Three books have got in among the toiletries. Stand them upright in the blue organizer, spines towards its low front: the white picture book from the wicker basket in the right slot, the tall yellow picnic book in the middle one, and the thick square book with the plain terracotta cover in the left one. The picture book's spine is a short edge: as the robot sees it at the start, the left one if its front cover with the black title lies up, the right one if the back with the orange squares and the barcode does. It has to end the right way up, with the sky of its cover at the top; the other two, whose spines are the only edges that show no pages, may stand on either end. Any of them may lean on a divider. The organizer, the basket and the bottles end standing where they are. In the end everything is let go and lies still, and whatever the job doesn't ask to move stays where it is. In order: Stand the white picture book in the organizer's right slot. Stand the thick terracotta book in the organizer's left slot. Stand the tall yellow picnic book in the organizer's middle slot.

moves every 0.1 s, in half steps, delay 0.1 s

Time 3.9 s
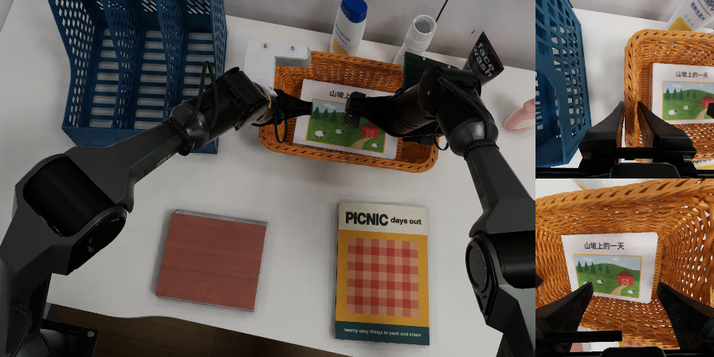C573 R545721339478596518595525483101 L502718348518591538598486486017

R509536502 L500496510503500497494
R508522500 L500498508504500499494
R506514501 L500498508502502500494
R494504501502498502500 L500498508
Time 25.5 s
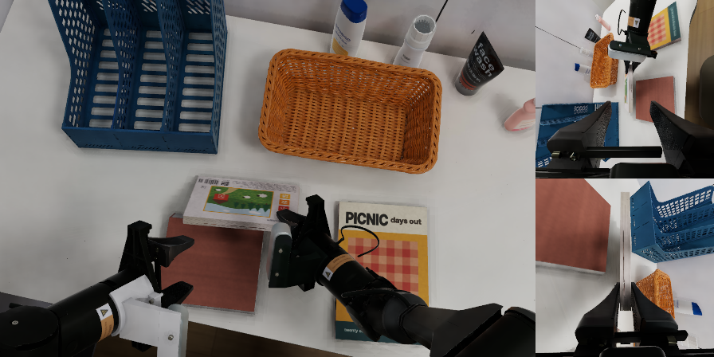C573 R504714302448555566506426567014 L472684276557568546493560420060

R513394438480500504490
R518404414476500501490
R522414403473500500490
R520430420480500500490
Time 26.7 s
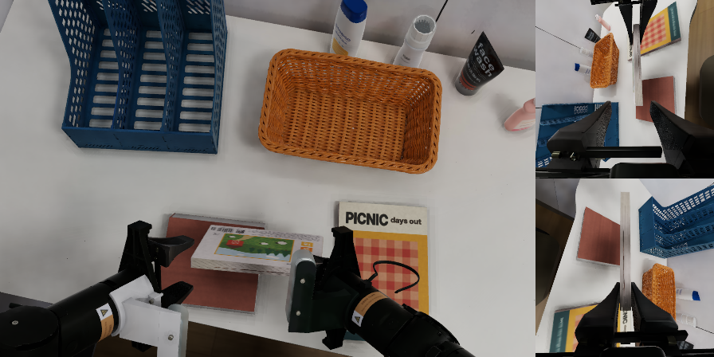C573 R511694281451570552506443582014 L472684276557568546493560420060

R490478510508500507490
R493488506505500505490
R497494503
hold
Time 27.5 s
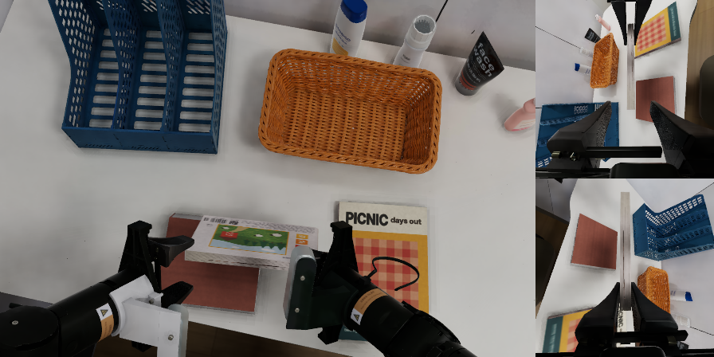C573 R510691282449566554508441580014 L472684276557568546493560420060

L531518512497500507500
L548536523499500506489
L558552531499502504489
L554552533498502500476
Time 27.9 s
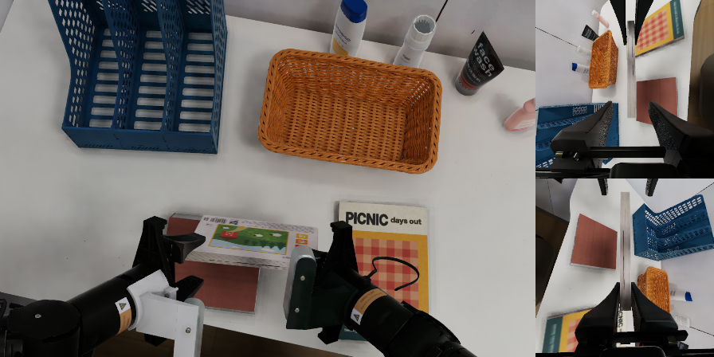C573 R510691282449566554508441580014 L477687279554570547492559420053

L546548531498502498481
L528532518498502498460
L512518508500500498468
L502510502498500498483
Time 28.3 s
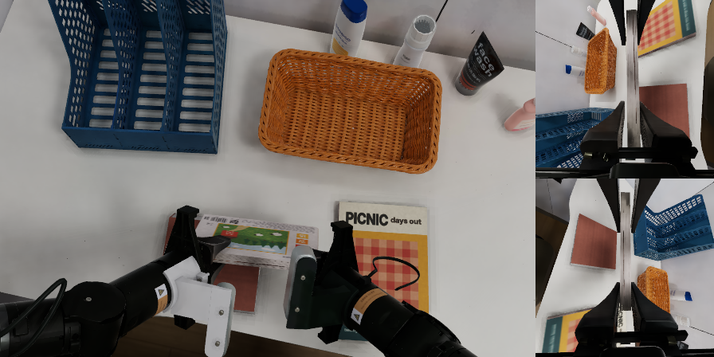C573 R510691283449566555508441580014 L484694283553571546491559420016

L500506502500500500486
L500506502498500500486
L500506502498500500486
L500504502
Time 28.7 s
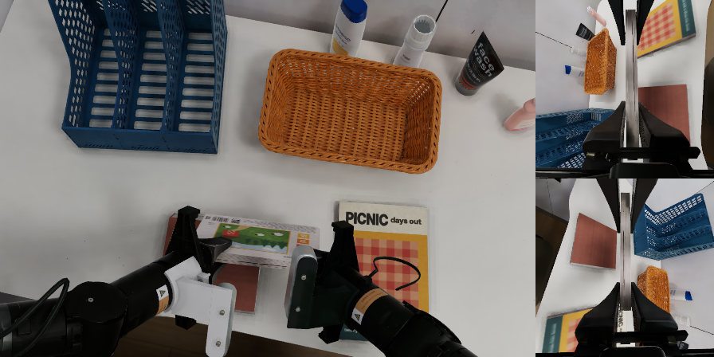C573 R510691283449566555508441580014 L484695283554571546491559420015

L498504502
R498500498500498498506 L498502502
R498502498 L498500500
R498500498500498498523
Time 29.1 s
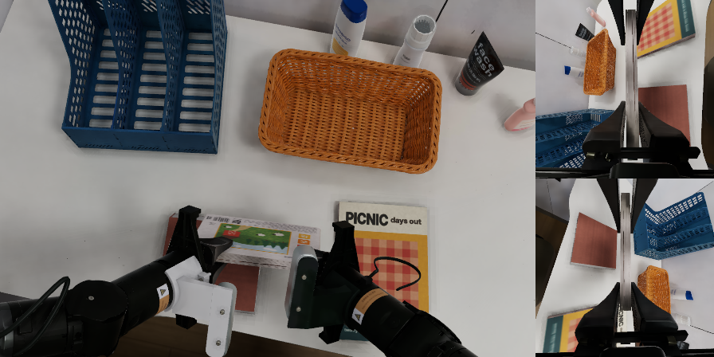C573 R510691283449567555509441580014 L484695283554571545491559420015

R498500498500498498523
R504504499498502498514
R512514499495504497500 L504492499
R512516499493504497500 L503492497
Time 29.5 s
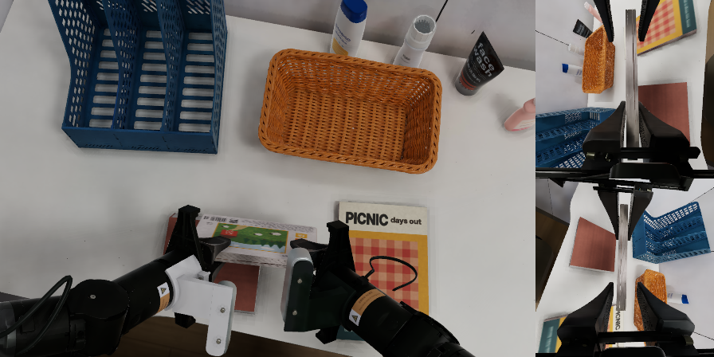C573 R508689282447565555507439579035 L483696284552572546491558419015

R510514498495504497500 L503492497
R510514498495502497500 L504492499
R526490478495502497512 L504494499
R544464458497502497512 L504494499
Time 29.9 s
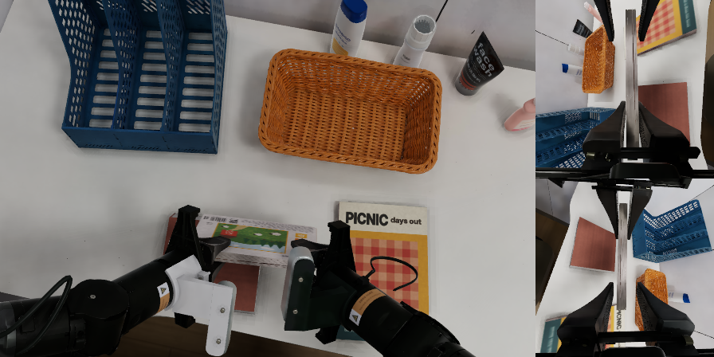C573 R509689282448565555508440579038 L483696284552572546490558419015

R555442441497500497517 L499492506499492494490
R558432435498498498511 L495490513494482491490
R522474448497494503517 L485484528486460484490
R480512465495488507512 L476480542480444482490
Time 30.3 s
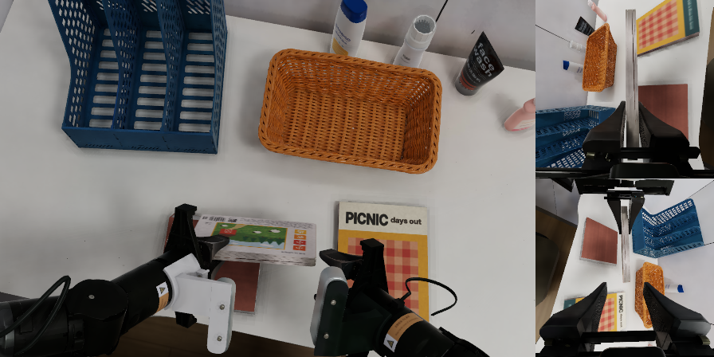C573 R518681274449566555508441580059 L483695284552571547497557418015

R443548482496488511518 L469476554475428477490
R424566488499486515512 L465476557472420473490
R414576490499490515518 L463478555473418471490
R412576490501492514512 L462482553473418471490
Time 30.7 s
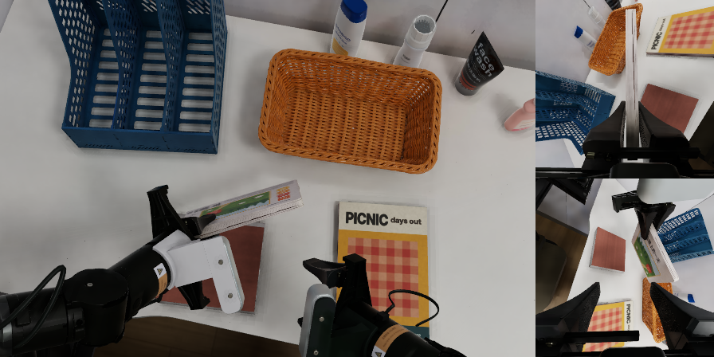C573 R510688270442565549506443582081 L479691292542572556535544417015

R410576489503496514514 L460486553474418473490
R412574488508498510509 L460488552474416473490
R415574487510502510507 L459488550476416472490
R419572483512504508500 L459490548478416472490
